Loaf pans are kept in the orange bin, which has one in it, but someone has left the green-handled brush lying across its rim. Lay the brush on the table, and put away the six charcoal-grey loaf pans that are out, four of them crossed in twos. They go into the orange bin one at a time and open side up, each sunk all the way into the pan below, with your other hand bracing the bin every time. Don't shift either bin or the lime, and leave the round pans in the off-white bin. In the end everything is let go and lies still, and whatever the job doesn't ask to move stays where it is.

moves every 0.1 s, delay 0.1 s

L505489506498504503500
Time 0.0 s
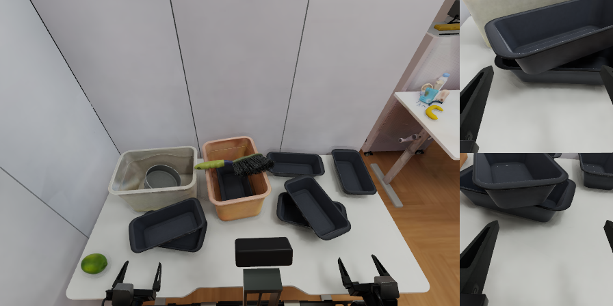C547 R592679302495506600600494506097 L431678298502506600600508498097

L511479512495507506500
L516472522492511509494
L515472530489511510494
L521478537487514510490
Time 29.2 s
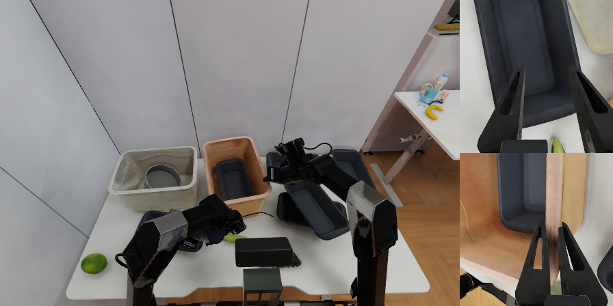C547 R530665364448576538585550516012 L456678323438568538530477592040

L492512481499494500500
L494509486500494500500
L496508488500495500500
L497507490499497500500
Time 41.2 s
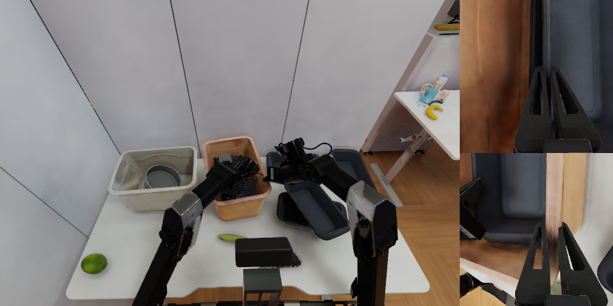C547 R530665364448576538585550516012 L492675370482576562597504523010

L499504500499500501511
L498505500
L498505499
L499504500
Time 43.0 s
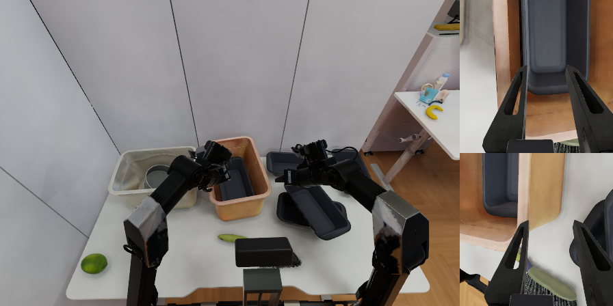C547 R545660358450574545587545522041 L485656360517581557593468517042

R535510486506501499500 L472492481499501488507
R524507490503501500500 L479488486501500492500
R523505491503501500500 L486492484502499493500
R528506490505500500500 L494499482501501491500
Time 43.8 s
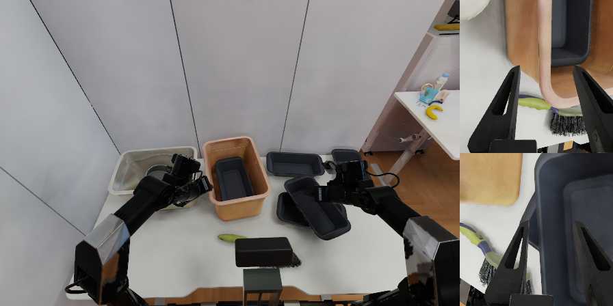C547 R567667351451569553587540528041 L477657349535577554585450516049

R536507488506502499500 L500497498
R525502492504502500500 L500499499
R525503492504502500500
R528504490505500499500
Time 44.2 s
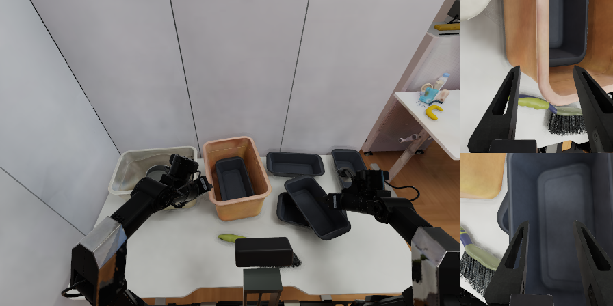C547 R577669347452566557588537531041 L477657349535576555585450516049

R531505489504502499500
R526503492504502500500
R521503493503502500500
R517502494
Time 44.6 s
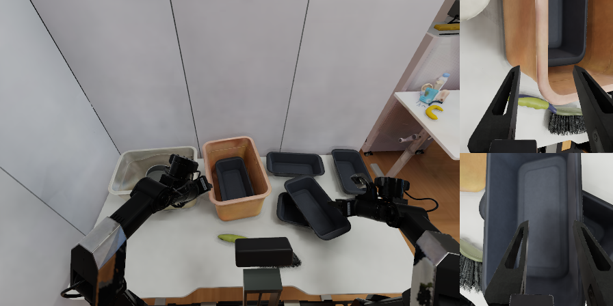C547 R588671344453564561588533533041 L477657349535576555585450515049

R513501495502501500500
R511500496
R509501497
R508500498501501501500
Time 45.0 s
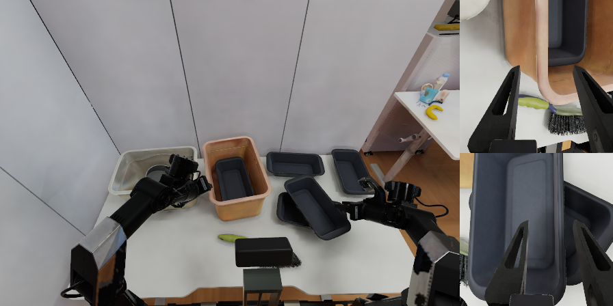C547 R592672343454563563589532533041 L477657349535576555585450515049

R507500498502500500500
R507501497
R506501497
R504500498
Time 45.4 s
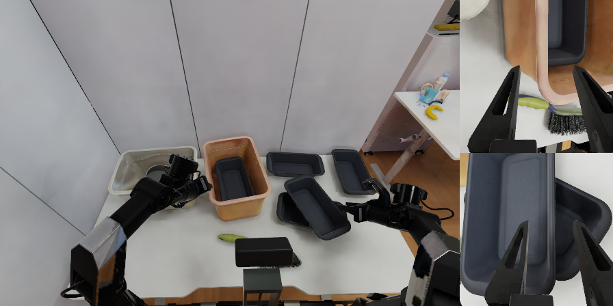C547 R595672342454562564589531534041 L477657349535576555585450515049

hold
hold
hold
hold
R498504503 L501504503
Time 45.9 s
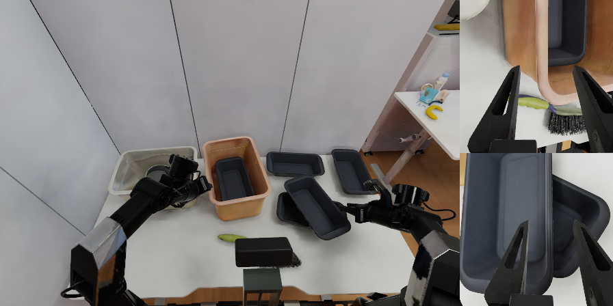C547 R595672342454562564589532533041 L477657349535576555585449515049

R495509505 L503508506
R493514506500500501492 L504513508499500500489
R492514506500500500492 L504515509499500501489
R493513505500500500495 L502514508499500501494
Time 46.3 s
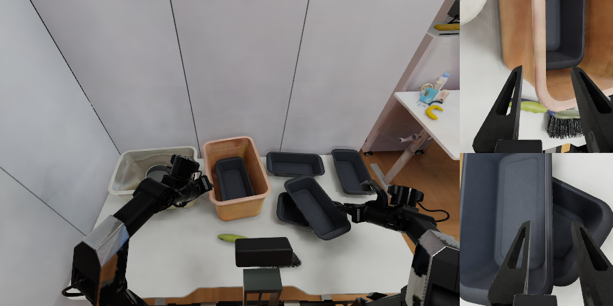C547 R593676344454561564589532533034 L478659351536575555584449515039

R494510504 L502512507
R495509503 L501510506
R496507503 L501509505
R496507503 L501509505
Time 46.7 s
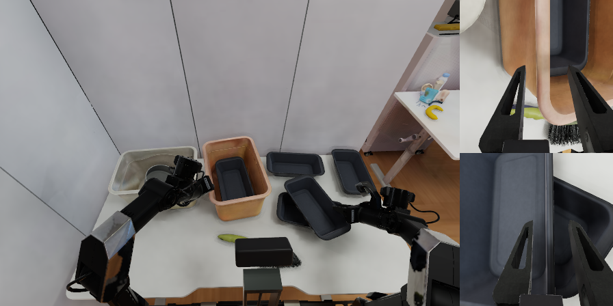C547 R592679345453561564588532533033 L479662353536575555584449515039

R496507503 L501509505
R496507503 L501509505
R497504502500499500467 L501506504499500501461
R498502501500499500467 L500504502499500501461
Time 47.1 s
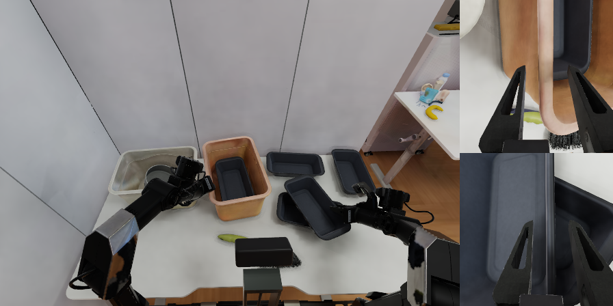C547 R591682346453561564588533533018 L480664355536576555585449515023

R499501501500500500482 L500503501500500501477
R500501501500500499494 L499503501500500501489
R500501501500500499494 L500501501500500500488
R500501500499500499494 L500501501500500500488
R500501500
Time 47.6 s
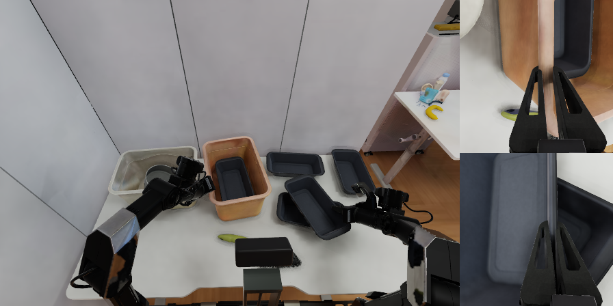C547 R590682346453561564588532534007 L480664355536575555584449515012

hold
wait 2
R493487501500501499494
R486473502500502498494
R477457506501501498494
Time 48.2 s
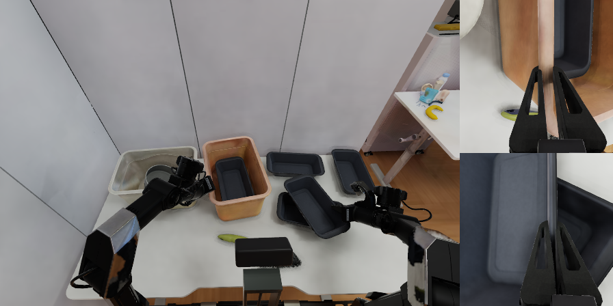C547 R589680346457565563590531530007 L480664355536575555584449515012

R471445511504500498494
R466440516506500497494
R464442518505500497494
R460445520505500497494
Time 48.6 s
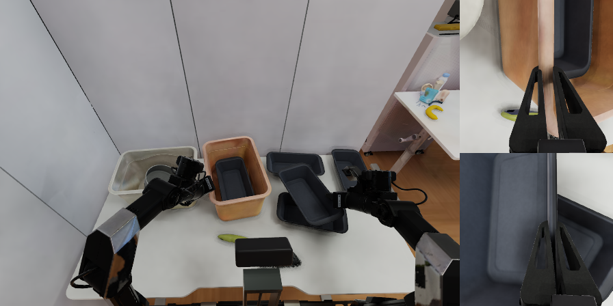C547 R579661351464567565593525525007 L480664355536575555584448515012

R459449522505500498494
R454456523504499498494
R451460524504500498494
R453470521504499500494
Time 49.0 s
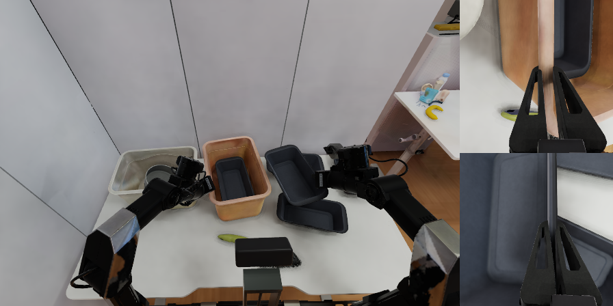C547 R564646359472567568596519521007 L480664355536575555584448515012

R457479517504499501494
R462483515504500500494
R473486509503499501494
R473489509503499502494
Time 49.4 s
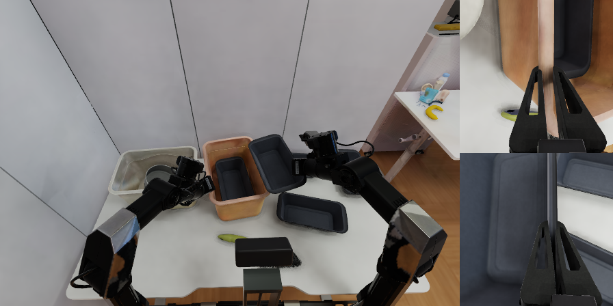C547 R549642365473566570596516522007 L480664355536575555584448515012

R470490512504501502494
R461491515505500502494
R473493509503499502494
R474499508503500502494
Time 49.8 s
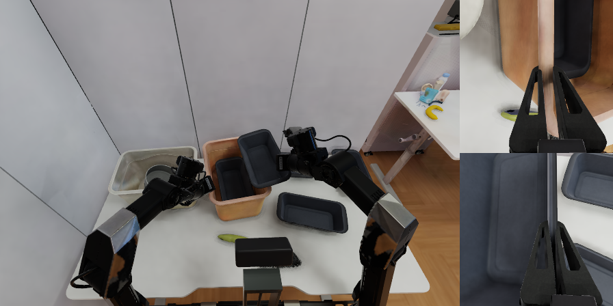C547 R538642370475565572597514521007 L480664355536575555584448515012

R474500509504501502494
R470501510504500502494
R474502509503500502494
R481502507502500501494
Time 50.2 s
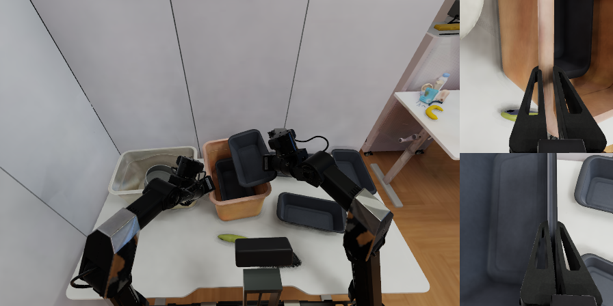C547 R529646374479563574598511518007 L480664355536575555584448515012

R486501504
R489500503
R491498503502500502494
R493498503
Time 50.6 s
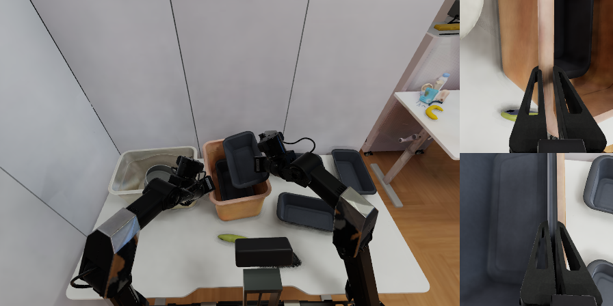C547 R526649375480564574598509518007 L480664355536575555584448515012

R493498502
R493496502502501502494
R493497502
R493497502
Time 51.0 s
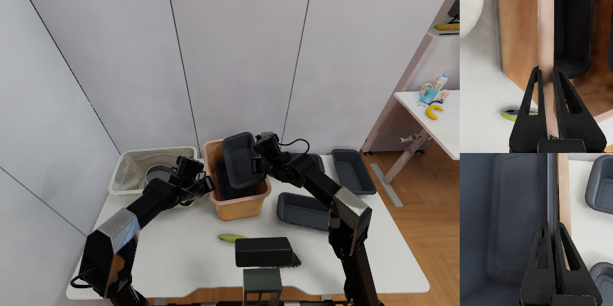C547 R524651376482564575598508517007 L480664355536575555584448515012

R496494501502500503494
R498492501502500503494
R498491500502500503494
R498491500502500503494
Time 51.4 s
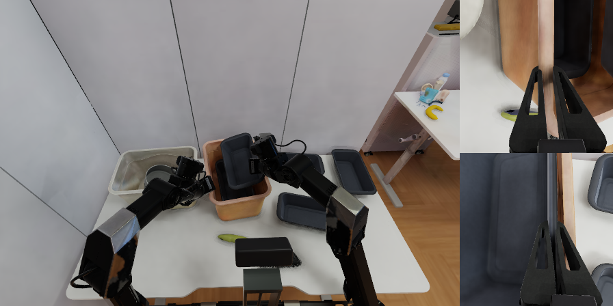C547 R523652376482564575598508517007 L480664355536575555584448515012

R498491499502499503494
R499491499502499503494
R499492500
R499495500
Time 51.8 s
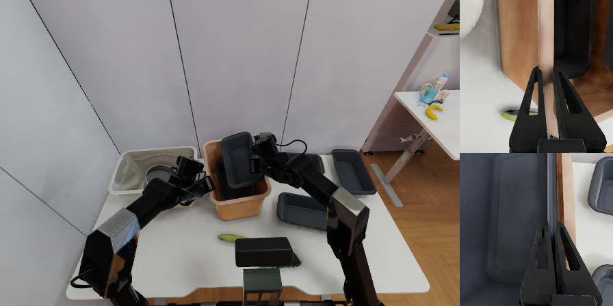C547 R523650376481562576598509517007 L480664355536575555584448515012

R499498500
hold
hold
hold
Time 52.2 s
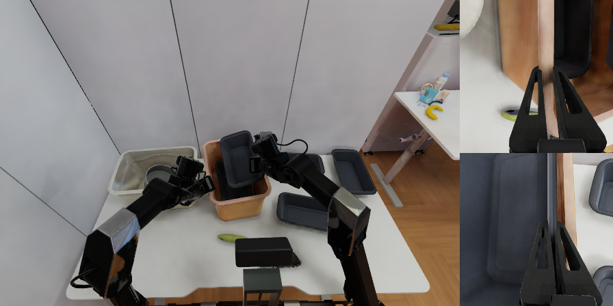C547 R523649376480562576598510517007 L480664355536575555584448515012

hold
R495511500498501498494
R490522501497502496494
R486533500495502493494
R485539499494501492494
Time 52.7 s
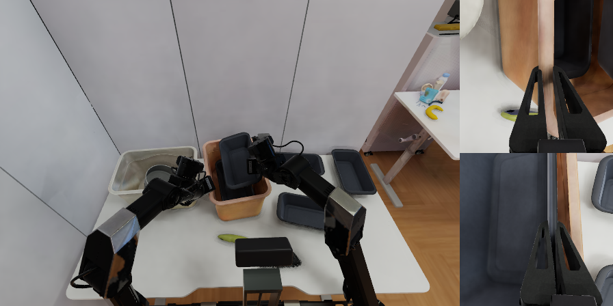C547 R519657376485566574599506515007 L480664355536575555584448515012

R488533499495501494494
R491525498497501495494
R493520498499501495494
R493518498499501496494
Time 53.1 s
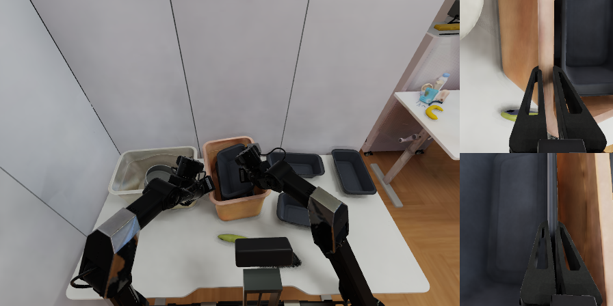C547 R516666375490569572599500514007 L480664355536575555584448515012

R494516498499501496494
R495513499499501497494
R497508499
R499507500
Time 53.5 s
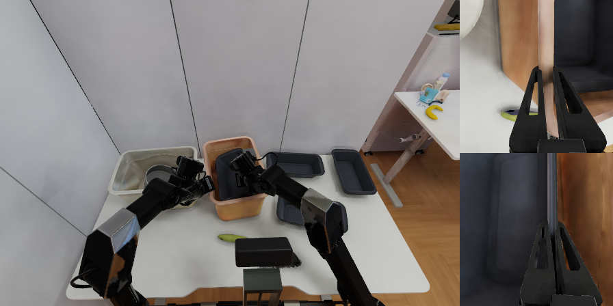C547 R514670375492570571599497513007 L480664355536575555584448515012

R500507500500500498494
R500508500
R500508500
R500508500
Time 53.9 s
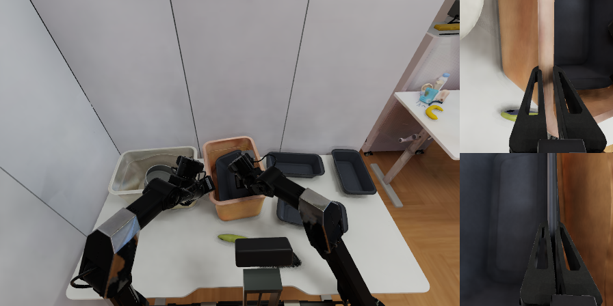C547 R514673375493570571599497513007 L480664355536575555584448515012

R501504499500499498515
R501500499500499499515
R501500499500500499511
R501504499
